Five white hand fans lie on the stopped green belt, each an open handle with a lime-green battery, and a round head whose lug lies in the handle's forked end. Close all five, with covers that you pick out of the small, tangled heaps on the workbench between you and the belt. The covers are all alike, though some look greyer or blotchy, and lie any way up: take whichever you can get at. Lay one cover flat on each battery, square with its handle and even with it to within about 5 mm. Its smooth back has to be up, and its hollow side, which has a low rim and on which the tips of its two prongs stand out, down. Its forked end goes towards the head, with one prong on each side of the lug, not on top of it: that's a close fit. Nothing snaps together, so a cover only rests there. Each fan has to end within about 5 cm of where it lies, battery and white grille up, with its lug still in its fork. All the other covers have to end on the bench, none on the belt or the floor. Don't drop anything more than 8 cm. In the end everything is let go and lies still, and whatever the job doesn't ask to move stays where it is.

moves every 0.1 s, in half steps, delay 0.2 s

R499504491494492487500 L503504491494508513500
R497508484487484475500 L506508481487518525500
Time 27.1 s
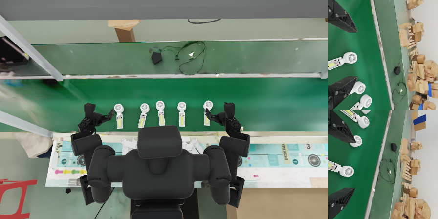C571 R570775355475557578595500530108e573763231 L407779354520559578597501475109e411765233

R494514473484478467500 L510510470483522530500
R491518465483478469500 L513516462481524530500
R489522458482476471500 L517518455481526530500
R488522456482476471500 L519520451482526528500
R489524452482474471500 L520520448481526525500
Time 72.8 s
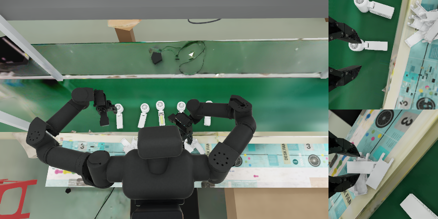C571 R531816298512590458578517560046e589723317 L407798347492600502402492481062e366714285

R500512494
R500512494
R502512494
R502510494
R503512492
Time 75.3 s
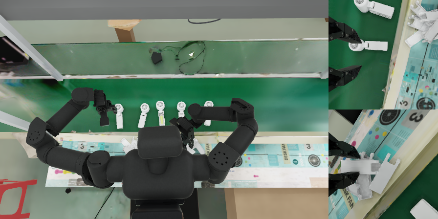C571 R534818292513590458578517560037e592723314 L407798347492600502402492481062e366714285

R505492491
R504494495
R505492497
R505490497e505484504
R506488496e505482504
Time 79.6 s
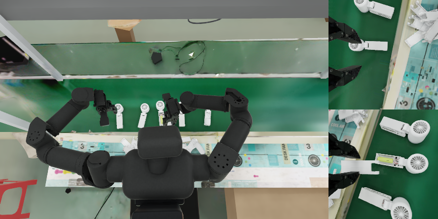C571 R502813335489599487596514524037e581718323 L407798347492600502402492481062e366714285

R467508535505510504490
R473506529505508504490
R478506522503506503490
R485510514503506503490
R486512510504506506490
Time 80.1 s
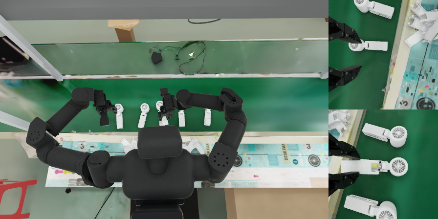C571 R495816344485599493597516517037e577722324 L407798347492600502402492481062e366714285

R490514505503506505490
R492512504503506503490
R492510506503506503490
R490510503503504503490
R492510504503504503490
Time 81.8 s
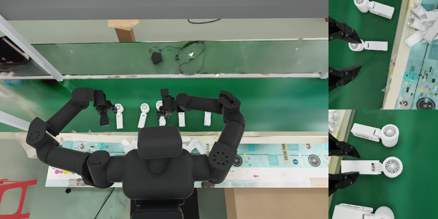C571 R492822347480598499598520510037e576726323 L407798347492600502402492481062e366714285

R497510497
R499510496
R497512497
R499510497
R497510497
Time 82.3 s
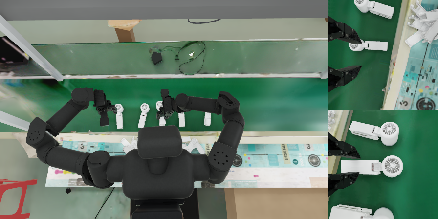C571 R492825347480598499598520510037e576727323 L407798347492600502402492481062e366714285

R497510497
R495508496
R492502497
R491500497
R491500497
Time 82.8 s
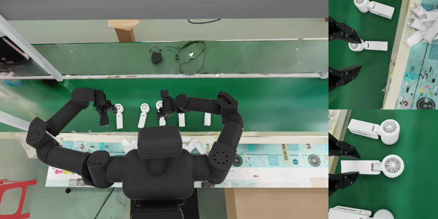C571 R491827346481598498598520511037e575728323 L407798347492600502402492481062e366714285

R494504498
R496508499
R499508497499500497490
R497506497
R497504497500500494490
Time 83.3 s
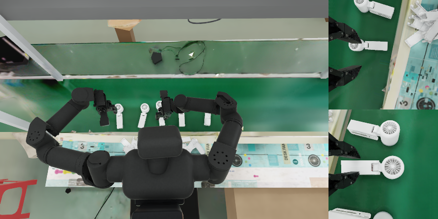C571 R490827346481598498598519511037e573728323 L407798347492600502402492481062e366714285

R497504497499500489490
R495504496499500489490
R496502501501500490490
R498502499502500488490
R496500499502500488490
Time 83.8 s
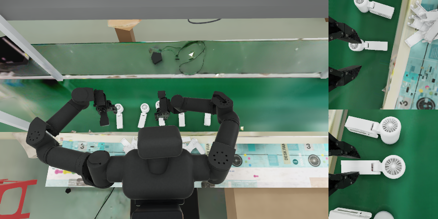C571 R490828346489599499599511510037e569729324 L407798347492600502402492481062e366714285

R496502499501500490490
R498502499501500490490e481512500
R500504500501500492490e485512499
R499504497499498496490
hold
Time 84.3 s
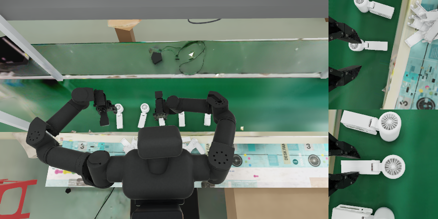C571 R490829346498600500599502510037e565730325 L407798347492600502402492481062e366714285

hold
hold
hold
R500500500500500500526
R500500500500500500526
R500500500500500500521
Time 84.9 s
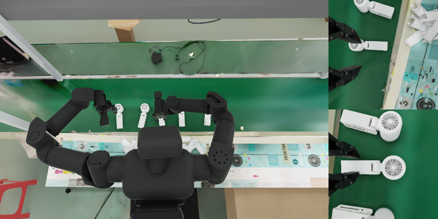C571 R490829346499600500599501511040e564730325 L407798347492600502402492481062e366714285

R500500500500500500508
R500496500
R500492500
R498484499
R499478502
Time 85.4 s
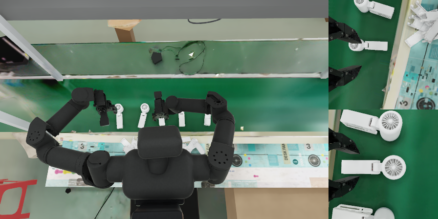C571 R490829346499600500599501511061e564730325 L407798347492600502402492481062e366714285

R499464502
R501454503
R508434501
R516420497
R540420488
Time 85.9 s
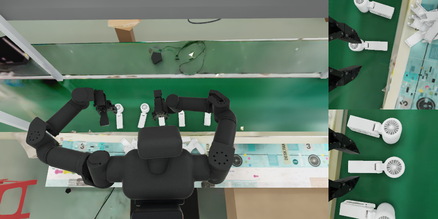C571 R491819345500600499599500511061e568726325 L407798347492600502402492481062e366714285

R562424479
R565446476e571454484
R551466481e553458488
R541480484
R534484488
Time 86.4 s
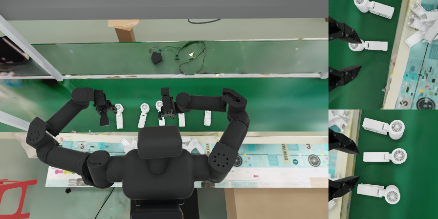C571 R503804340499600500599501511061e582718323 L407798347492600502402492481062e366714285

R522488491
R518490491e514476496
R515492492e511472499
R516492497
R514492496
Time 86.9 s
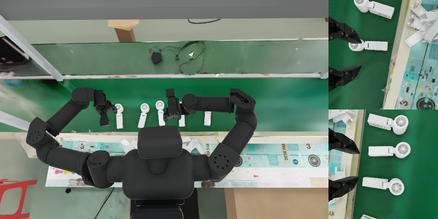C571 R509801337499600500599501511061e588713321 L407798347492600502402492481062e366714285

R510494495
R510494495
R510494495e507480498
R510496497e504478501
R506496502
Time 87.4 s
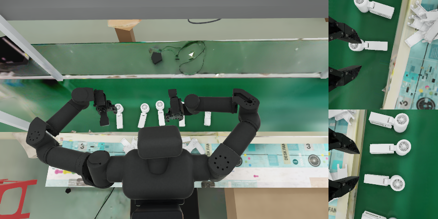C571 R512800336499600500599501511061e590710320 L407798347492600502402492481062e366714285

hold
hold
hold
hold
hold
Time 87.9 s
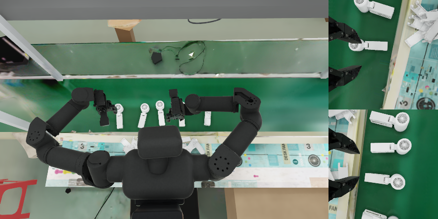C571 R513800336499600500599501511061e591708320 L407798347492600502402492481062e366714285

hold
hold
hold
hold
hold
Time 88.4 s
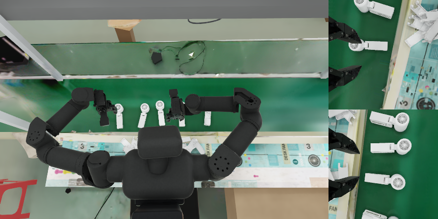C571 R513800336499600500599501511061e591708320 L407798347492600502402492481062e366714285

hold
hold
hold
hold
hold
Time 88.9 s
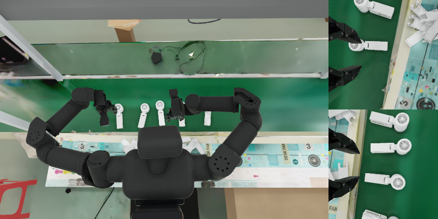C571 R513800336499600500599501511061e591708320 L407798347492600502402492481062e366714285

done
